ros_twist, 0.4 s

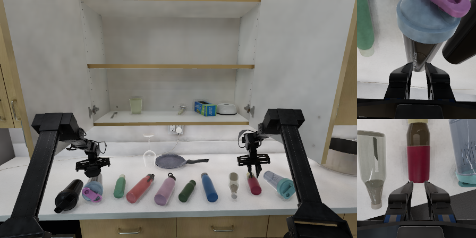R 548 -435 100, 13 -21 -97, -21 -96 18, 20. L 618 384 101, 40 17 -90, -33 94 3, 22. Camera -286 13 627, 96 -7 -25, -7 -100 0

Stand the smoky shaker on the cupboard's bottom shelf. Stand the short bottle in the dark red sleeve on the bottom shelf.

right_twist: {linear: {x: 0.012, y: 0.002, z: -0.004}, angular: {x: 0.02, y: 0.04, z: -0.03}}
right_gripper: {position: 0.022}
left_twist: {linear: {x: 0.025, y: 0.001, z: -0.011}, angular: {x: 0.04, y: 0.06, z: -0.13}}
left_gripper: {position: 0.022}
